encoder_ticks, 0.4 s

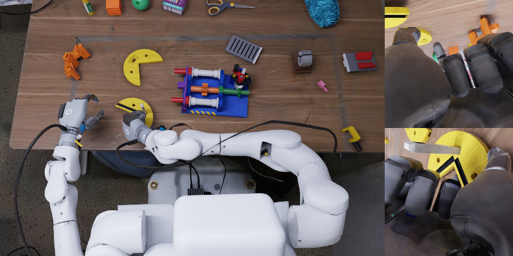R joints -13 -9 -89 -100 -89 7 54, 392 220 35, 64 -29 -71, -41 -91 0, 58, tips -64 -135 232, -63 -205 232, -25 -142 130, -7 -151 124, 12 -154 121. L joints 94 22 -27 -117 45 -13 -7, 433 372 101, 41 -25 -88, 86 43 28, 28, tips -53 147 226, -53 183 227, -20 146 129, -1 148 123, 18 153 118. Camera -14 54 1279, 29 -1 -96, -2 -100 0
1900,1941,1040,905,1032,2127,2664,58,-64,-135,232,-63,-205,232,-25,-142,130,-7,-151,124,12,-154,121,3113,2296,1746,711,2563,1900,1963,28,-53,147,226,-53,183,227,-20,146,129,-1,148,123,18,153,118

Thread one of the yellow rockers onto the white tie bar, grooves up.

1890,1942,1032,920,1019,2116,2646,16,-64,-135,232,-63,-205,232,-25,-142,130,-7,-150,124,12,-154,121,3113,2296,1746,711,2563,1900,1963,30,-53,147,226,-53,182,227,-20,146,129,-1,148,123,18,153,118
